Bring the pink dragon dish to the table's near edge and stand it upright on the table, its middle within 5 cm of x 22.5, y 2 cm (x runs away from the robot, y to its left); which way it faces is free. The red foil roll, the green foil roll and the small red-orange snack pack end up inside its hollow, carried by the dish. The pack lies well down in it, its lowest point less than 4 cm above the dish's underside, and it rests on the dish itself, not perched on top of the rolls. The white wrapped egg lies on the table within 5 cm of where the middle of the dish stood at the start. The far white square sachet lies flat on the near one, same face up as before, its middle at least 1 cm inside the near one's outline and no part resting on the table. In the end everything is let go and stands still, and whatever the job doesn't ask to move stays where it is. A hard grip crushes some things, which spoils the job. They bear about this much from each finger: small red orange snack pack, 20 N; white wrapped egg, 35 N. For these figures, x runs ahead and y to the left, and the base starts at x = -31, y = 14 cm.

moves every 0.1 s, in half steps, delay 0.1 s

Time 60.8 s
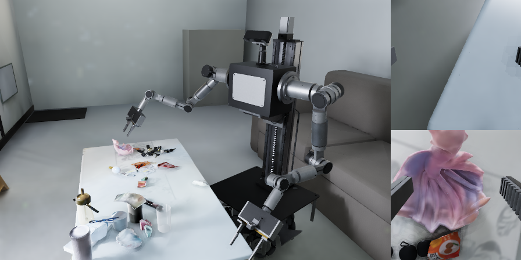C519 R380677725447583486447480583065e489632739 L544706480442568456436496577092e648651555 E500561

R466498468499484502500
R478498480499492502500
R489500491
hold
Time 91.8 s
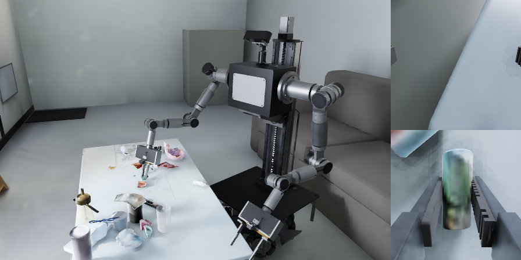C519 R427709625482595473417500556020e497642687 L544706480442568456436496577092e648651555 E500561

R541432561500514500490
R560452586500528500490
R573478598501528498490
R574490602500528500490
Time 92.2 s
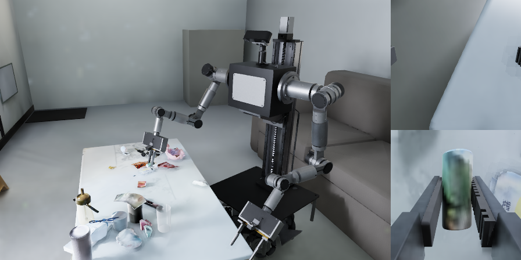C519 R436693639478594475425500566020e505646696 L545706480442568456436496577092e648651555 E500561

R576496604500528500490
R576496601501528498490
R576496601501528498490
R574496602500528500490
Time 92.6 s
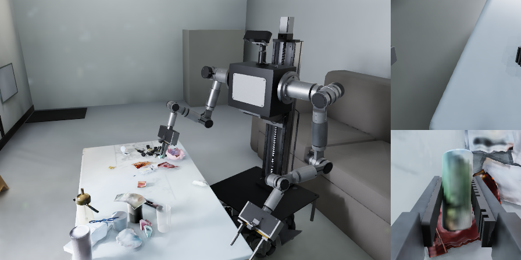C519 R452691662473594481442500581020e523650711 L545706480442568456436496577092e648651555 E500561

R572500608501528498490
R564498609501528498490
R547502609500518500490
R534506609
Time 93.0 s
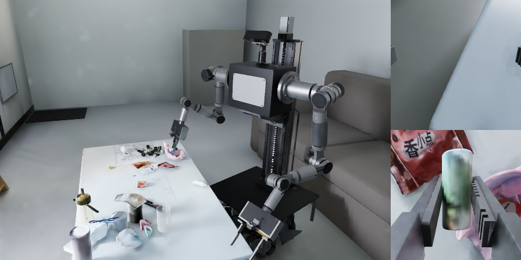C519 R465690682470595486458500591020e541647723 L545706480442568456436496577092e648651555 E500561

R525510607
R513510602
R510506574
R508506545
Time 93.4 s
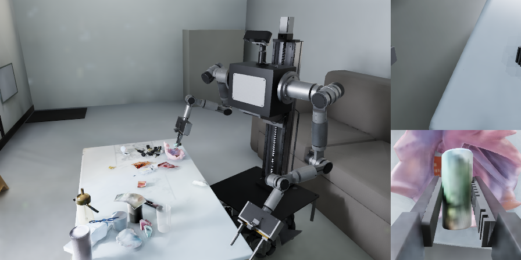C519 R470691706470594487461500592020e556637740 L544706480442568456436496577092e648651555 E500561

R502504520
R501502506
hold
hold
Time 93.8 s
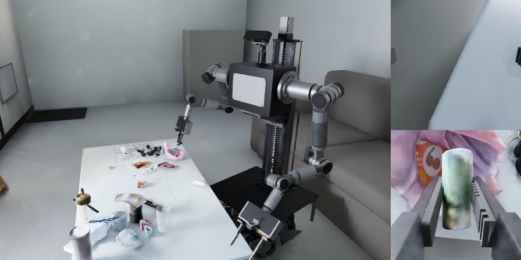C519 R471691711470595487461500592020e558634742 L544706480442568456436496577092e648651555 E500561

hold
R496512499
R492524497
R487538494
R482550494500498500490
R485548493
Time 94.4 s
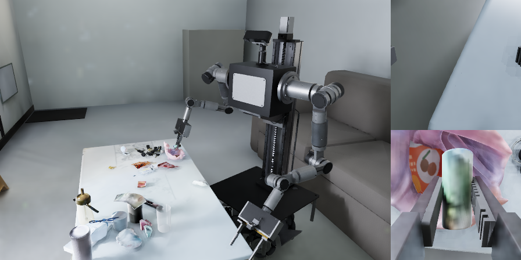C519 R468697710470594487461500592020e557635741 L544706480442568456436496577092e648651555 E500561

R487540494
R491532495
R492526497
R496514499500500500514
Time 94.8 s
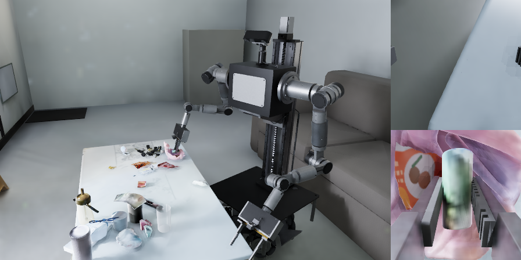C519 R466705709470594487460500592020e556637739 L544706480442568456436496577092e648651555 E500561

R498504499500500500511
R500502500500500500506
hold
hold
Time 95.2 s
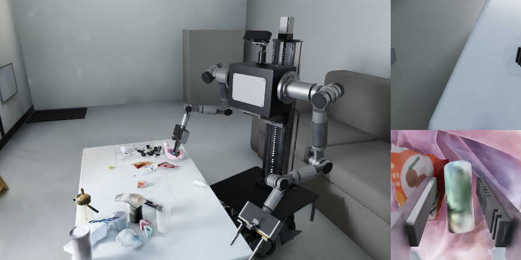C519 R465706709470594487460500592030e556637739 L544706480442568456436496577092e648651555 E500561

hold
R504486501
R509470505
R520440503
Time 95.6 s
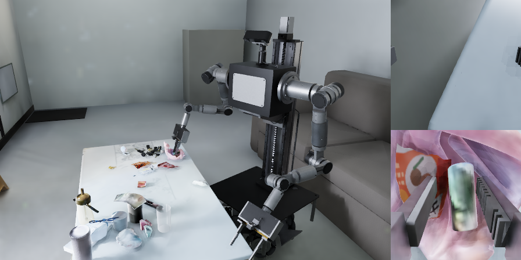C519 R466704708470594487460500592030e556637739 L544706480442568456436496577092e648651555 E500561

R527412501
R514436447
R499470395
R481488376500500500540
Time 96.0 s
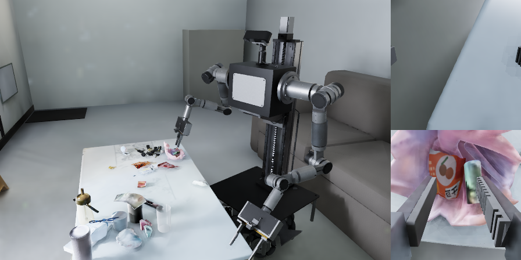C519 R470691702470595488461500592030e553639738 L544706480442568456436496577092e647651555 E500561

R468496376500500500540
R453500379499504502538
R442500383499508502525
R434500384500508500512
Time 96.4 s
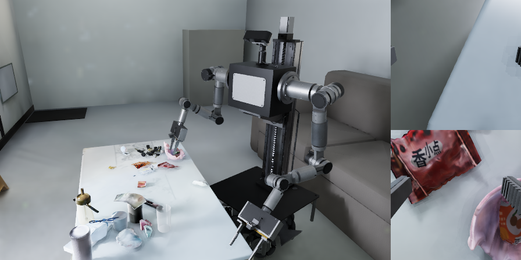C519 R462690675470595488463500593072e537648718 L544706480442568456436496577092e647651555 E500561

R431502387500508500500
R431502387499508502500
R433502388499508502500
R433502388500508500500
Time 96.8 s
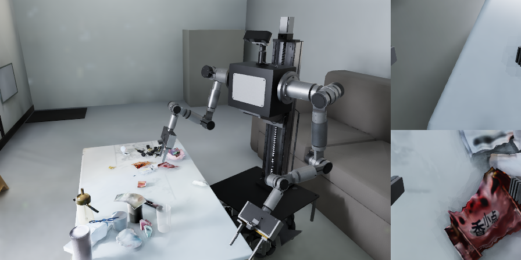C519 R448691651470595490469500595078e521649695 L544706480442568456436496577092e647651555 E500561

R433502388500508500500
R433504388500508500500
R431500387500508500500
R438504395499506502500
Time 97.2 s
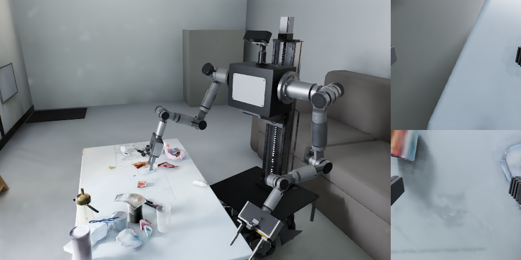C519 R435692630469595492474500597078e508643678 L544706480442568456436496577092e647651555 E500561

R443508404499506502500
R464516436
R483522466
R493516487
